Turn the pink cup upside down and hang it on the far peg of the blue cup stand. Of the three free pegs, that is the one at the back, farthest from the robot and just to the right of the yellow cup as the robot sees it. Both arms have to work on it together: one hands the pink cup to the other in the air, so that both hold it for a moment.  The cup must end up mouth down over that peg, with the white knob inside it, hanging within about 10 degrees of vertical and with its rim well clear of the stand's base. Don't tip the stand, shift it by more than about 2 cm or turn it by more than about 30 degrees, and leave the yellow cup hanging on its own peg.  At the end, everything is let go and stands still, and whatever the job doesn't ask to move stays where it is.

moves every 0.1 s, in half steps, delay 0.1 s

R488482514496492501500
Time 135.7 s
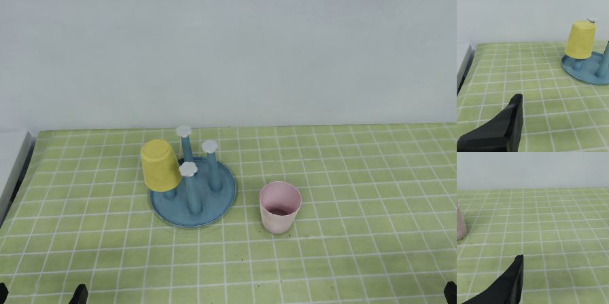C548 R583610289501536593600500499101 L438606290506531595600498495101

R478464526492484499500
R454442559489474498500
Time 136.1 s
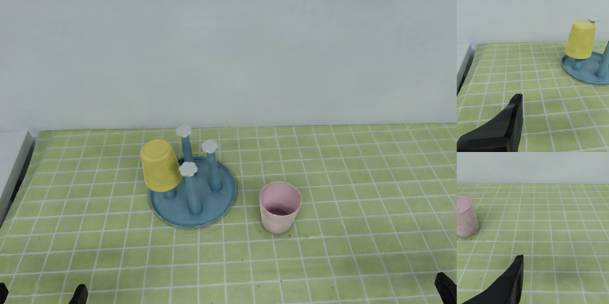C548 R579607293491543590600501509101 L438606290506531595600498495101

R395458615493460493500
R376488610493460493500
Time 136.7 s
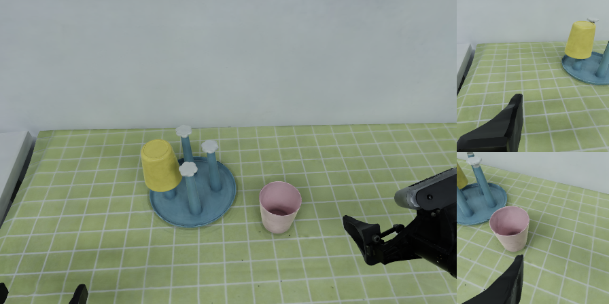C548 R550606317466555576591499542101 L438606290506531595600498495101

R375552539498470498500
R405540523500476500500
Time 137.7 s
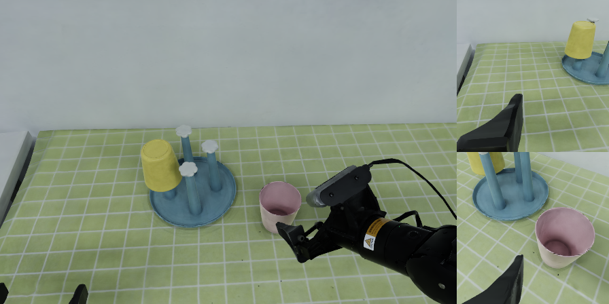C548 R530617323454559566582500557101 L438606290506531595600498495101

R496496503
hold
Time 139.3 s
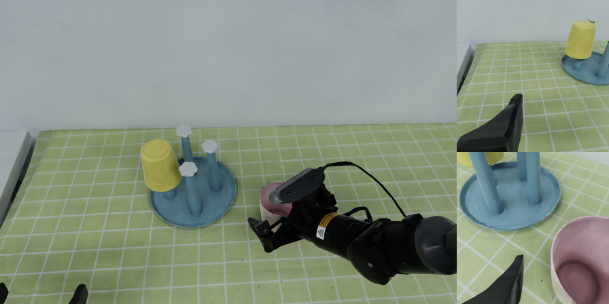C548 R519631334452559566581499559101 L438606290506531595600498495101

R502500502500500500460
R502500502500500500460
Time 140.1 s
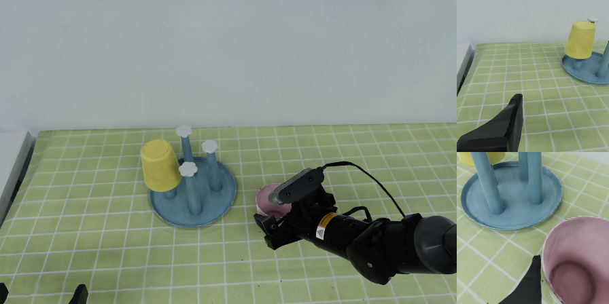C548 R519631334452558565580499560071 L438606290506531595600498495101

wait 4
R500478498502504510490 L507490505502502489500
R500454498501508518490 L514480510502502479500
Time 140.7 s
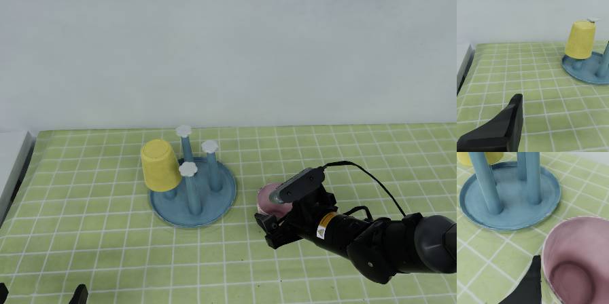C548 R519631334452558566581500559071 L438606290506531595600498495101

R500418498502516534490 L528464519503506463500
R498390498502520546490 L539446525506508452500
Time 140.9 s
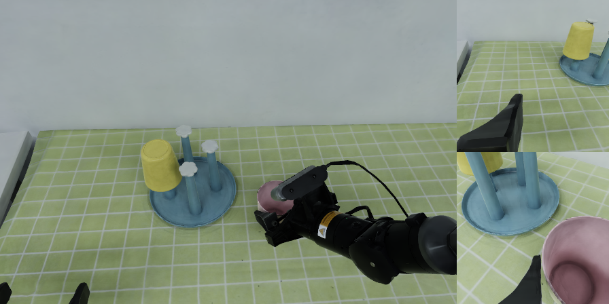C548 R519627334451556567582504557071 L439606291508531595600492494101

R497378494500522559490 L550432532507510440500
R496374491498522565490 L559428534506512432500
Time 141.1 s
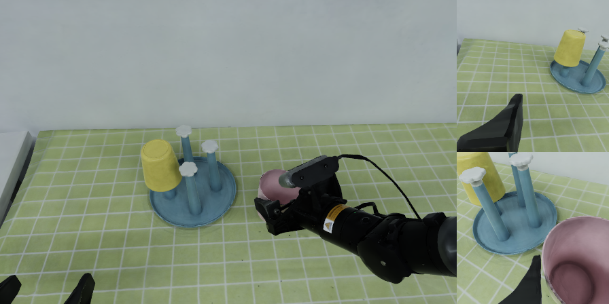C548 R519619335449549570584514552063 L442602293514529595598480492101

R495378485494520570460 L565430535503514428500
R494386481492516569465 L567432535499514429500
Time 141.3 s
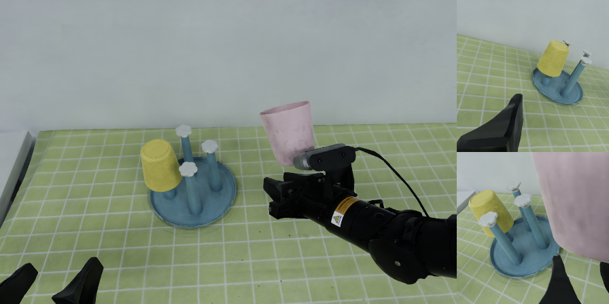C548 R518608335446539574584531545030 L447598295522525594592463489101

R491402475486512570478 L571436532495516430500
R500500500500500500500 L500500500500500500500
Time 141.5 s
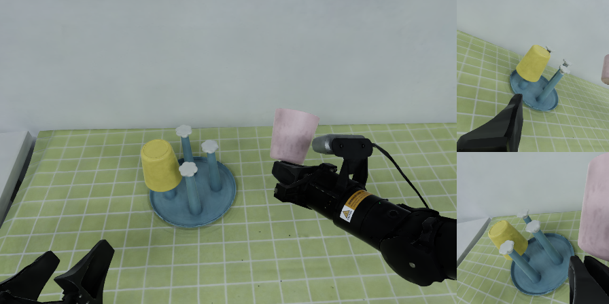C548 R518599334443530577579548539003 L453593298531522593583446485101

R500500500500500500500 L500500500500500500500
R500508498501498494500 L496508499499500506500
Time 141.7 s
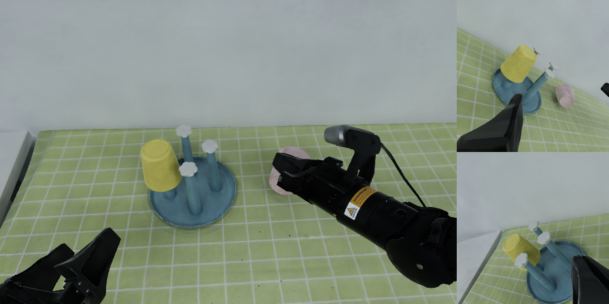C548 R518597334442527577576552538000 L454592298533520592579441485101

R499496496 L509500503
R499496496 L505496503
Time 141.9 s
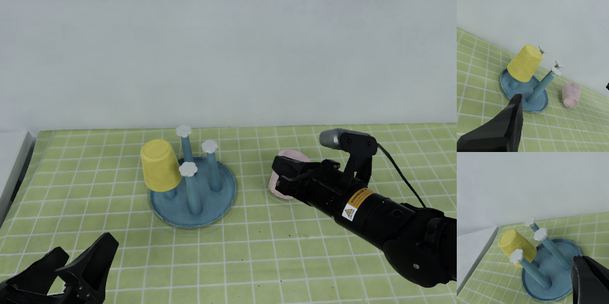C548 R518598334443528577577552538000 L454593298532521592581443485101

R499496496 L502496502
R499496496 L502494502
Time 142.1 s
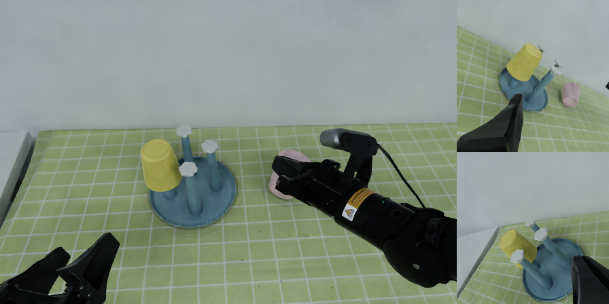C548 R518598334442528577576552538000 L454593298532521592580442485101

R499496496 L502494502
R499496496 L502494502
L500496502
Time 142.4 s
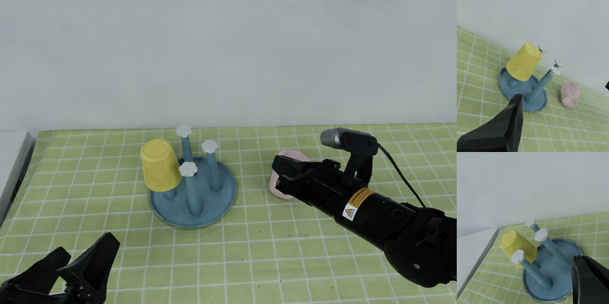C548 R518597334442528577576552538000 L454593298533521592580442485101

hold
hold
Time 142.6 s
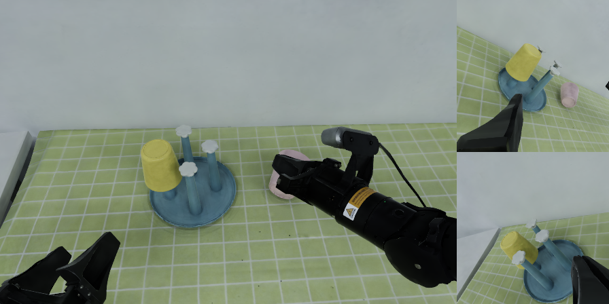C548 R518597334442527577576552538000 L454592298533521592580442485101

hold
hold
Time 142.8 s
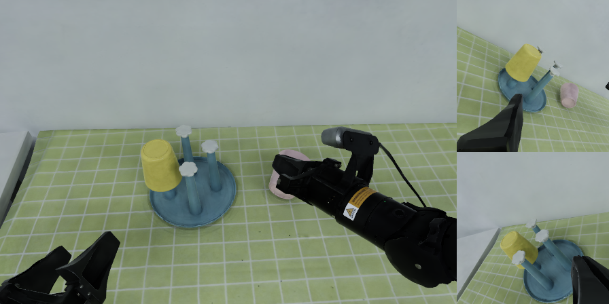C548 R518597334442527577576552538000 L454592298533521592580442485101

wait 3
R508502509491504496540
R514504520482508493540
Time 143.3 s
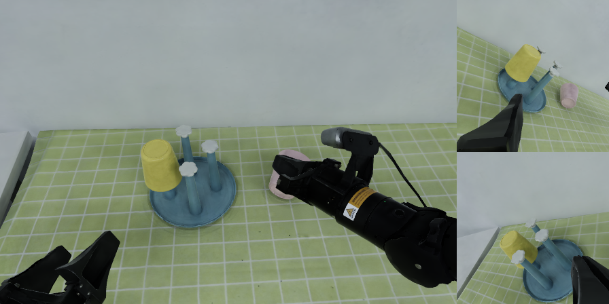C548 R518597334443528577577552538006 L454592298533521592580442485101

R523510535468516490540
R533516549457522487540
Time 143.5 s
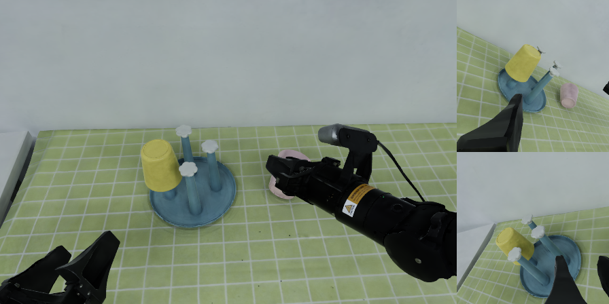C548 R519598335445534576579551534038 L454592298533521592580442485101

R543528557445526488540
R546540561438526485540
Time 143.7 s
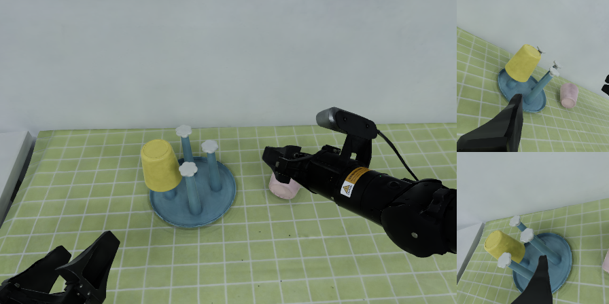C548 R521598339451545575582552523068 L454592298533521592580442485101

R547558559432526486525
R544566555428524487510
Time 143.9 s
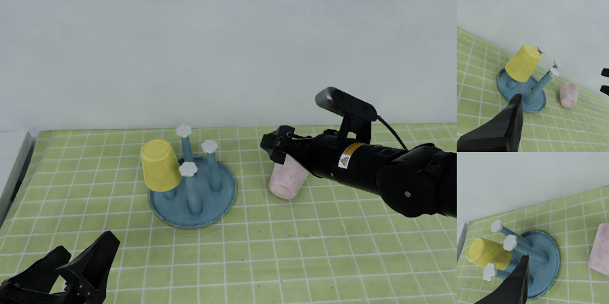C548 R524600344458558570586551509095 L454592298533521592580442485101

R541570547429522488500
R540570544427520491500
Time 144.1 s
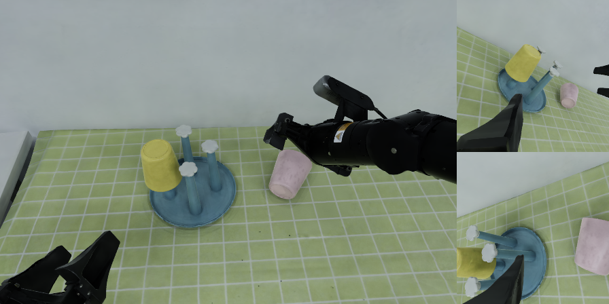C548 R527605349465572559588548494100 L454592298533521592580442485101

R535568534434516494500
R529564525438514495500
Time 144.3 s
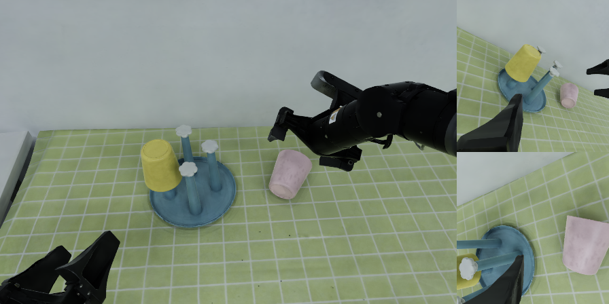C548 R530610353470583546588543481100 L454592298533521592580442485101

R521550513451510499500
R514538508463508499500
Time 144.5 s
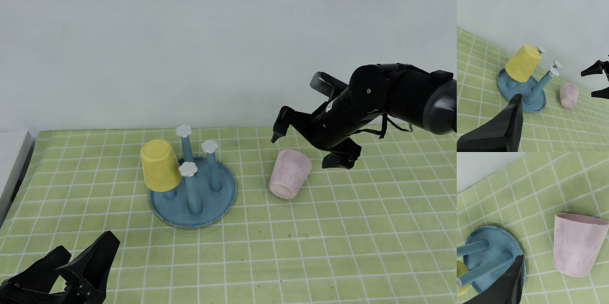C548 R532615355472590533588537472100 L454592298533521592580442485101

R509522503478506500500
R507512503490504500500
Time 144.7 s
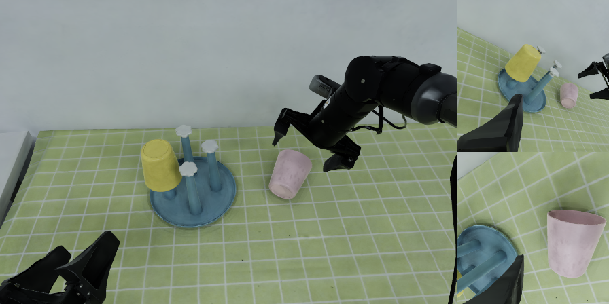C548 R533617355473593525588534468100 L454592298533521592580442485101

R507506503494504501500
R507506503
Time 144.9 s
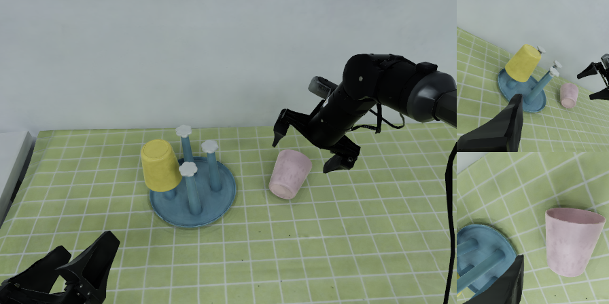C548 R533618355473594523588533467100 L454592298533521592580442485101

R507506503
R505506503
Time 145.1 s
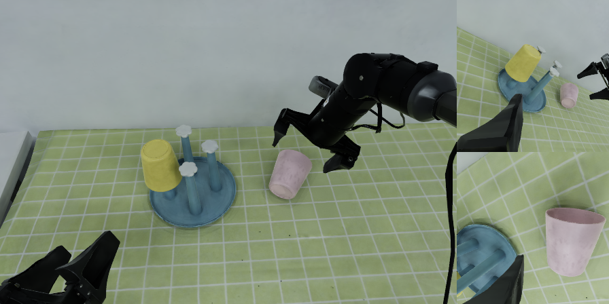C548 R533617355473594523588533466100 L454592298533521592580442485101

R505506503
R502504502
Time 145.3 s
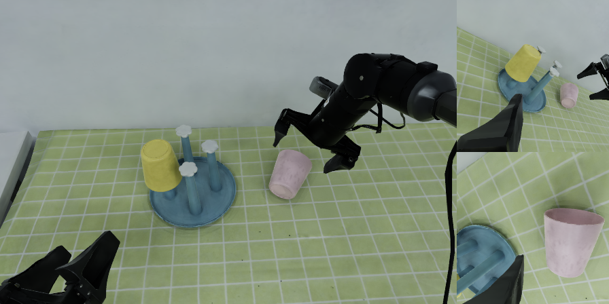C548 R533618356473594522588533466100 L454592298533521592580442485101

hold
hold
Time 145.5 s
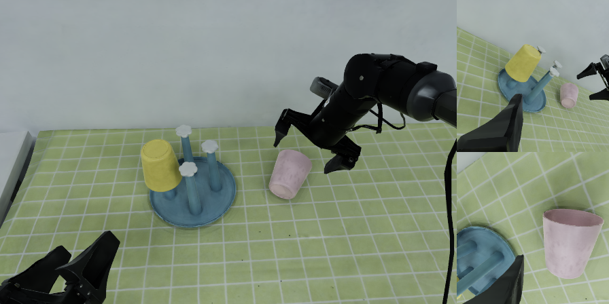C548 R533618356473594522588533465100 L454592298533521592580442485101

hold
R493518507498500498500
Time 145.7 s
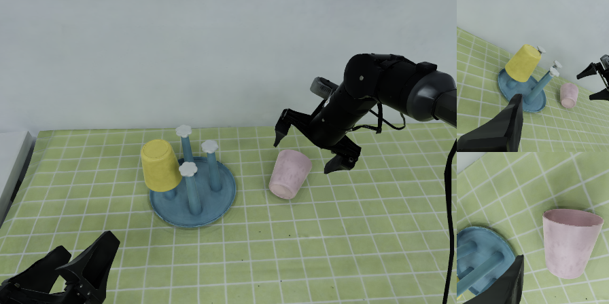C548 R533618356473594522587533465100 L454592298533521592580442485101

R486538513493500495500
R478566514488500492500
